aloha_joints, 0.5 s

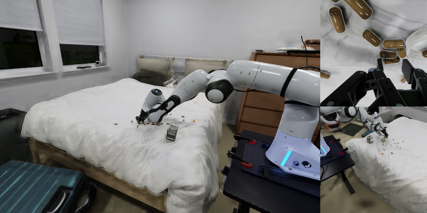R joints 7 83 -19 -53 5 167 16, 875 -68 26, 53 -21 -82, 24 97 -9, 35. Camera 172 800 564, 49 -80 -35, -84 -53 4
[0.124, 1.447, -0.330, -0.923, 0.082, 2.910, 0.288, 0.40]

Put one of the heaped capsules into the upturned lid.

[0.117, 1.440, -0.318, -0.929, 0.082, 2.896, 0.278, 0.00]
